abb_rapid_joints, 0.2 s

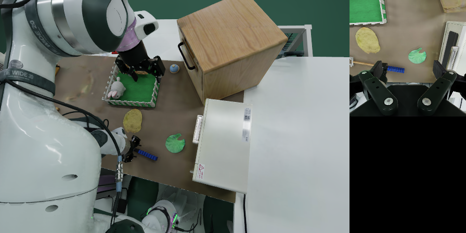R joints -11 7 17 -77 -1 78 6, 548 -326 389, -8 0 -100, 2 -100 0, 88. L joints -44 29 -24 -103 13 130 -150, 305 -185 22, -1 0 -100, 99 -17 -1, 63. Camera 295 -561 810, 29 24 -93, 21 -96 -18
T_ROB_R: MoveAbsJ [-10.6,6.7,16.9,-76.6,-1.4,78.0,6.3], vmax, fine, tool0;
T_ROB_R: g_MoveTo 87.6;
T_ROB_L: MoveAbsJ [-44.4,28.8,-23.7,-103.4,13.2,129.6,-150.5], vmax, fine, tool0;
T_ROB_L: g_MoveTo 62.6;

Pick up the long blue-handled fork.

T_ROB_L: MoveAbsJ [-44.2,28.1,-23.8,-104.4,13.4,130.0,-150.1], vmax, fine, tool0;
T_ROB_L: g_MoveTo 62.2;
